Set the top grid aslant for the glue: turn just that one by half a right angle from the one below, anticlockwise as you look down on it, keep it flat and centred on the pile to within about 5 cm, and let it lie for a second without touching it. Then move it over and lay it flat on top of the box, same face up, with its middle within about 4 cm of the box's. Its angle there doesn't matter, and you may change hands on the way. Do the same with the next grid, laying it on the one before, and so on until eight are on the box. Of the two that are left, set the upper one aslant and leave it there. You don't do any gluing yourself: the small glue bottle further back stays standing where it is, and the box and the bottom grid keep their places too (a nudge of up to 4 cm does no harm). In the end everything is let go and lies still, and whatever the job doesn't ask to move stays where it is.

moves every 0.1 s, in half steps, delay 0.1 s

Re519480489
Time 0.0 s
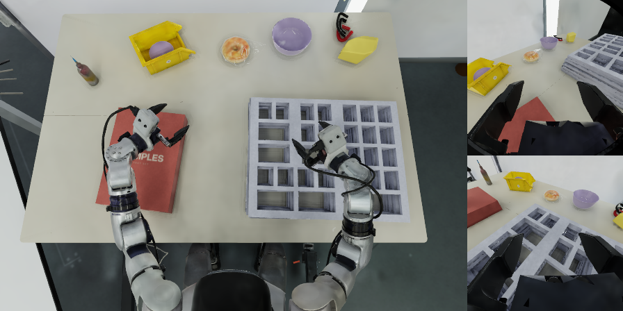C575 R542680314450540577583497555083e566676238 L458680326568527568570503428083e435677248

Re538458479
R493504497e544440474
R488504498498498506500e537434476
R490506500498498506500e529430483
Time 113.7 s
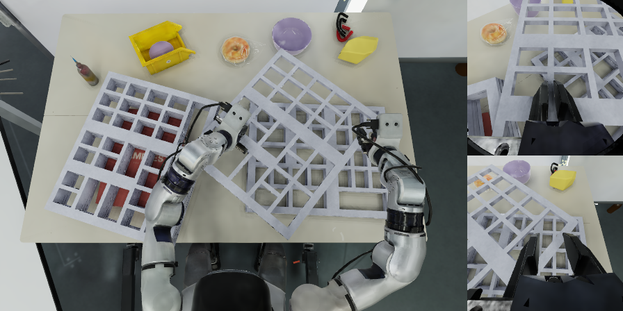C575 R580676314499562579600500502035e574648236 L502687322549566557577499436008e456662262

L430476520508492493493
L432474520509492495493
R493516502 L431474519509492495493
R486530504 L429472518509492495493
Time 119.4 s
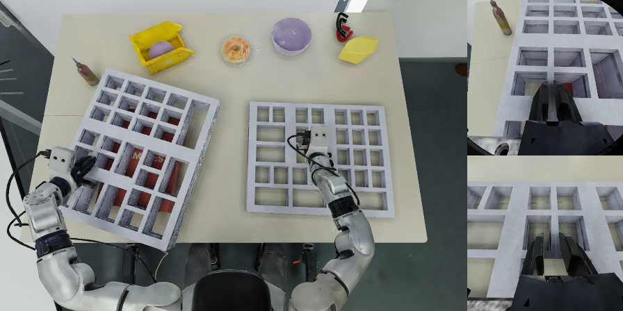C575 R554715322501562579600501498021e565671244 L400690299525563574595499469008e415655226

R508500499500502497494 L505506504
R506502499 L503506503
R504502498 L503504503
R504500498 L503504503
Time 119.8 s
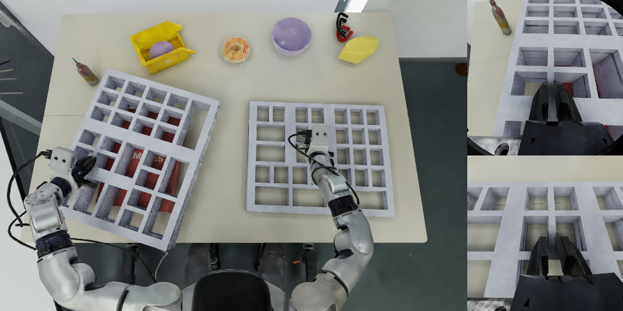C575 R555715323502562579600500497014e564671244 L400690299525562574595499469008e415656226

L503504503
R503500500500500500487 L502504501498500499528
R503500500500500500487 L500502500498500499528
R500502500499500502492 L498504496497498500520
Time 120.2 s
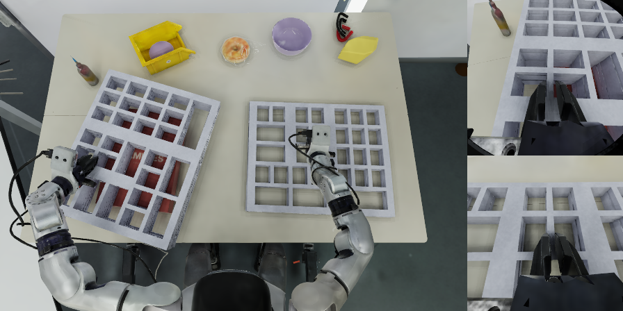C575 R555715323503562579600500496009e564671244 L401690300526561575595498469023e415656226

R498502499499500502493 L498504496
R500502500500500500493
hold
hold
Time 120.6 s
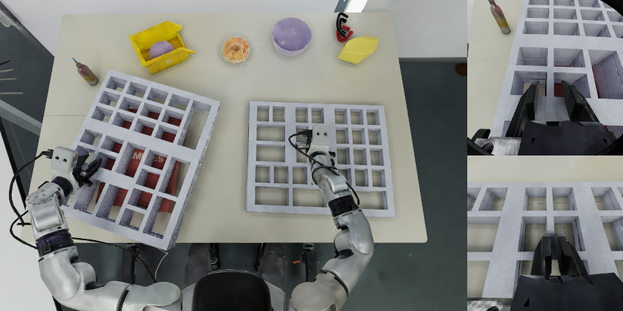C575 R555715323503562579600500497008e564671244 L401691299525562574595498470034e415656226

R497488497500494500493 L498468499
R494476495500488500493 L500438500
R480476489499474502493 L517442511500504500500
R475474490503464503493 L531468519
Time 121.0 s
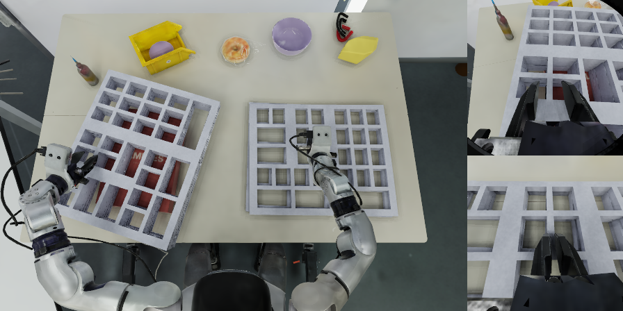C575 R555715321500564577600499501008e566670243 L401684300525561575595498470034e416654227

R469478491506458502493 L549496529496506502500
R468480489507456501493 L564504536496508502500
R472478490509456502493 L573508540497510503500
R476478488509456502493 L573506540499510502500
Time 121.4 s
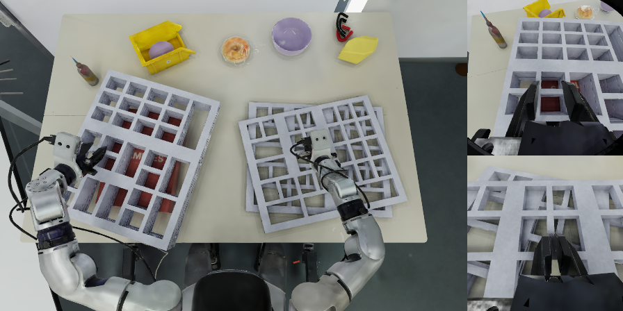C575 R551714317480565573597501525008e568668241 L410680306528561574594497467034e417653230

R474480487509456502493 L573506540499508502500
R478480485509456502493 L574506539499508502500
R483480483509456502493 L576506536497510503500
R484480482509456502493 L575502535499510504500
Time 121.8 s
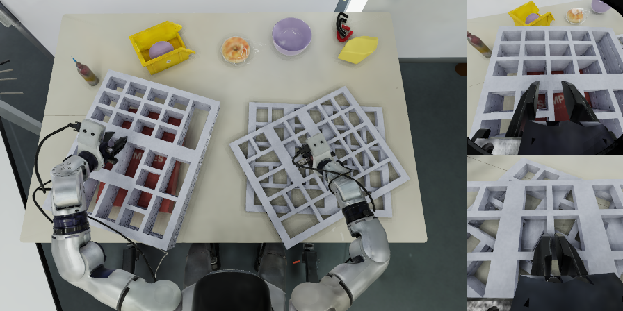C575 R546714313460564566587503550008e570666240 L422681313532562572592497462034e419655236

R488488486507462501493 L580502534500510503500
R490494490508468499493 L580502534500510503500
R496500499510482500493 L583500531500510500500
R493504505509490502493 L580498528502510501500
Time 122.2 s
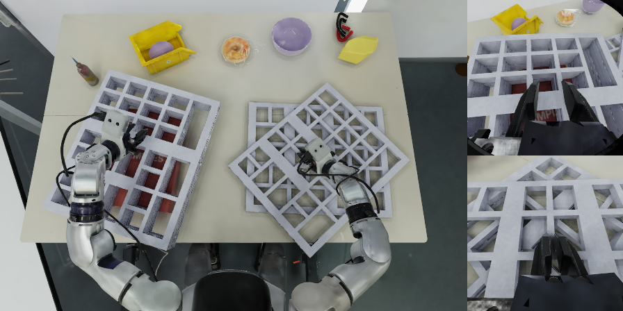C575 R545715309448564556575502567008e570666239 L436681318535562570590497457034e423657242

R497500507506496502493 L580498526500510503500
R501500506 L586496523502512501500
R499498502503498500528 L591496521502512501500
R497498503503500500528 L585496519502510501500
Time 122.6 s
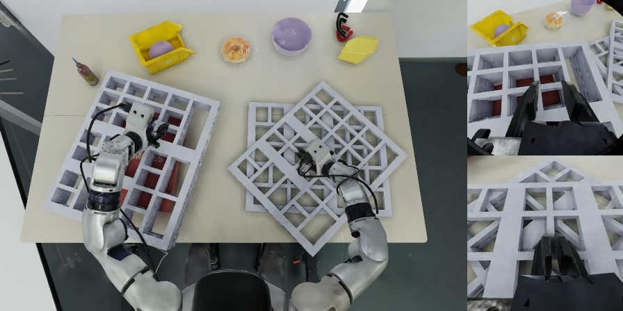C575 R544715309445562557573501569011e570667240 L449682322538563568588497452034e428658249

R499468502503500500520 L590494516502512501500
R497440500 L592494513503512500500
R519422505502512501500 L592494510503512500500
R533414519507524503500 L596492508503512500500
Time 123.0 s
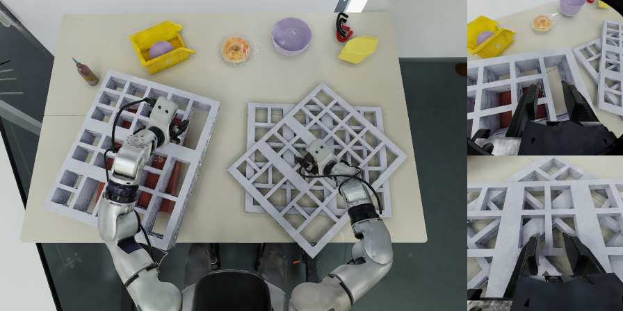C575 R546712308447565555573502568034e571664239 L463683325541564565585498448034e435659254

R548418520507532503500 L596488505503512500500
R548420520509534505500 L592488504503512500500
R548418520510534503500 L590488500503512500500
R552418521510534503500 L595488497504512498500
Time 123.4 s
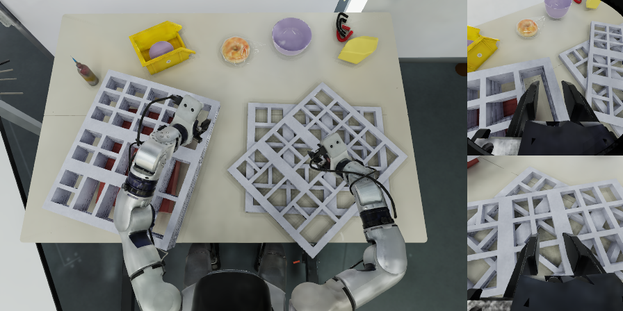C575 R554702309458565563584502554034e574658236 L478683326545564563582498443034e442660258

R552416521509534502500 L596490492503512500500
R552420521509534502500 L594486491504512498500
R557420518509536502500 L594494488504512498500
R560420518509538502500 L591502486504512498500
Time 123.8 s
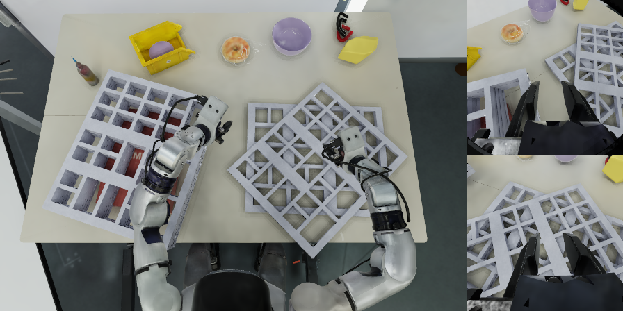C575 R563692311472565570593501536034e575653234 L492683325548564560579498439034e450660261

R563420517510538500500 L584516485504512498500
R563420517510538500500 L582526484504512498500
R566422514507538501500 L579536484506510499500
R564422513507538501500 L578540483504510501500
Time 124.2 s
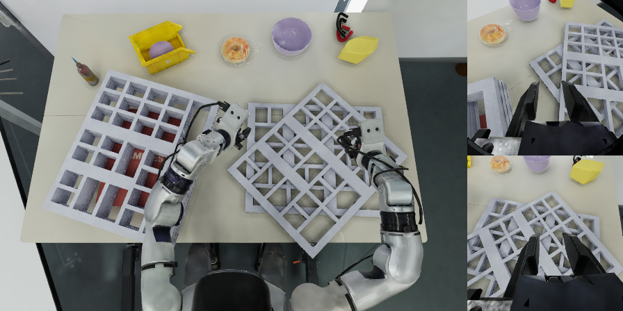C575 R573682313488565575599500516034e574649235 L505689322552564557575497434034e457664262

R544446509507526501500 L572538484507510501500
R525470507506514499500 L575538481507510501500
R511480506507504501500 L572540481507510501500
R507478508508502499500 L573538479507510501500
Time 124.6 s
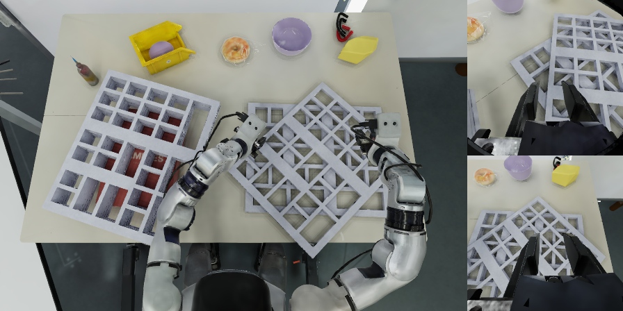C575 R579676313498565576600500503034e573647236 L516698318555564554573496431034e463669261

R505478507508502499500 L551520487507508501500
R507478508508502499500 L546518488507506501500
R504480508507502501500 L545518485507508501500
R502486507 L552520480507508501500
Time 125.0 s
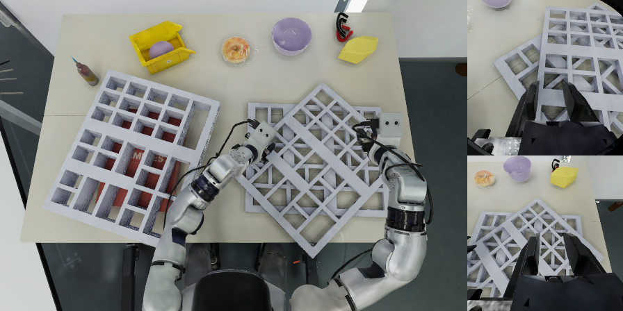C575 R579675314498564577600500502034e573647236 L523704316555564553571496430034e467671259

R500492503 L541508487507508501500
L537504489506508499500
L534504489506506499500
L537502486506508499500
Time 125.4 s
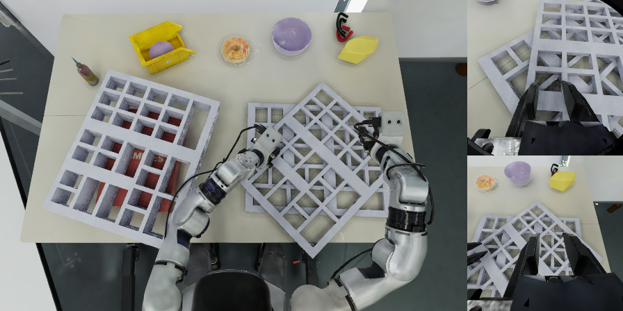C575 R579674314498563578600500502034e573646236 L527708314555564553571497430034e471673258

L537500486507508501500
L531502487507508501500
L529502490507508501500
L533500488506508499500
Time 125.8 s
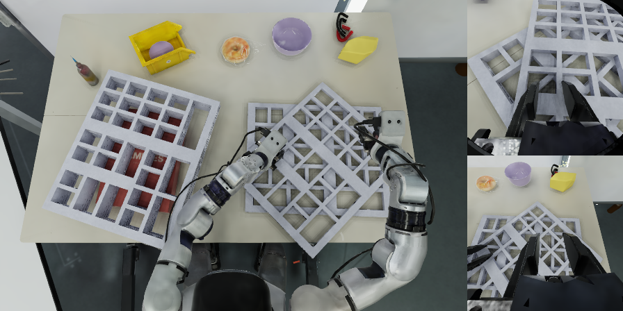C575 R579673314498562578600500502034e573646237 L530710313556564553570497429034e473674257

L532500489506508499500
L529494490506508499500
L526488490506508499500
L522486492506506499500
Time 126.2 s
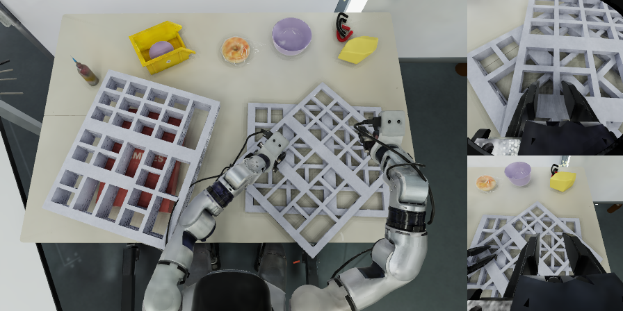C575 R579673314498563578600500502034e573646237 L531712312556564552570497428034e474674257

L522486492506506499500
L525486492506508499500
L525486492506508499500
L519488495506506499500
L510492498
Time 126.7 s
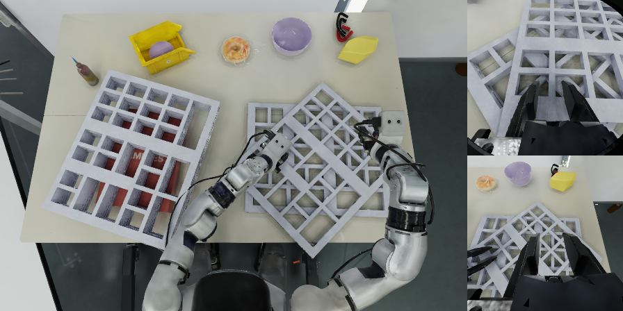C575 R579673314498563578600500502034e573646237 L533712311557563552568498427034e475674256

L506494499
L504496498
hold
hold
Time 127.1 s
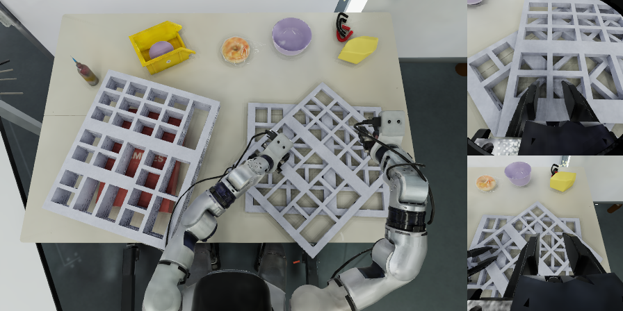C575 R579673314498563578600500502034e573646237 L534711311558563552568498426034e475674256

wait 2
L497518497
L495534493
L497530495
L498516499
L498508499499500502479
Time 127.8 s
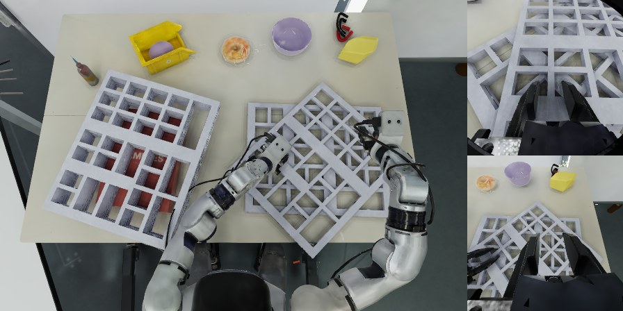C575 R579673314498563578600500502034e573646237 L533714311558562553568499427034e475676256

L497508497497500500479
L498508496497500500487
L498508496
L497508497
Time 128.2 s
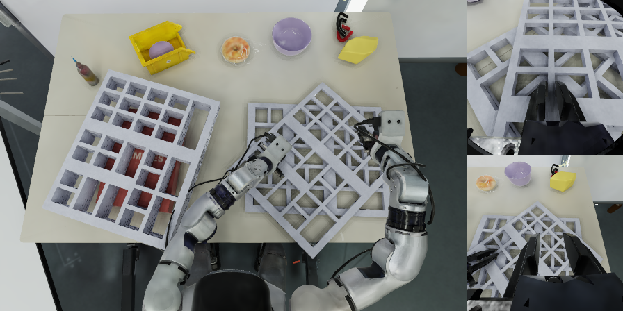C575 R579673314498563578600500502034e573646237 L533714311558562553568500427014e475676256

L497508497
L497506497
L497506497497500500487
L500506497499500502487
L497506497499500502493
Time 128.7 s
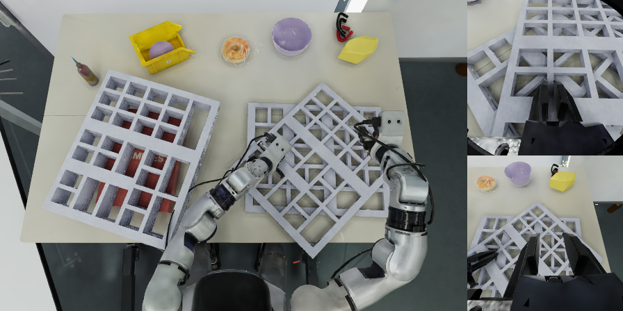C575 R579673314498563578600500502034e573646237 L534714311559561553568499426008e475676256

L496506499499498502493
L500504497499500502493
L496482499
L497460497
L503432497
L507406503
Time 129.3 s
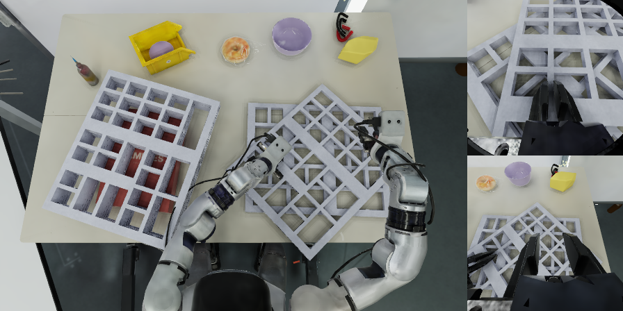C575 R579673314498563578600500502034e573646237 L532713310556565551567500426008e474675256

L512408504503500493493
L512406504503500493493
L509402505503500493493
L508406506503500493493
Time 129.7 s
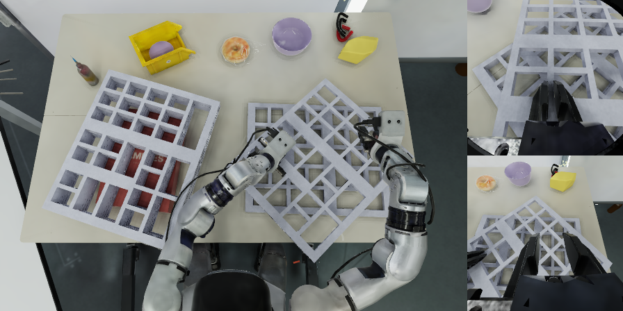C575 R579673314498563578600500502034e573646237 L532701310556565551567500426008e474670258

L506408505503500493493
L509404505503500493493
L507410508503498493493
L483442515502496494493
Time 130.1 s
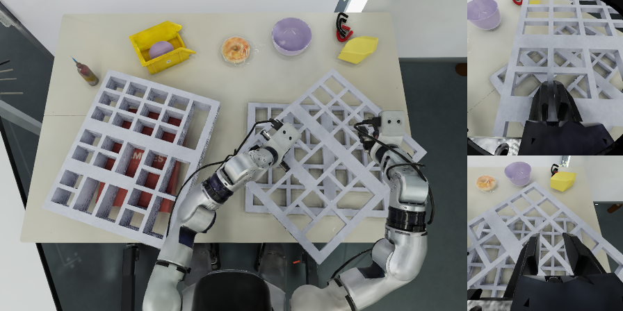C575 R579673314498563578600500502034e573646237 L533687310557565551567500426008e474663260

L462468526502494494493
L441474535505492494493
L441474532505494491493
L439474531506494492493
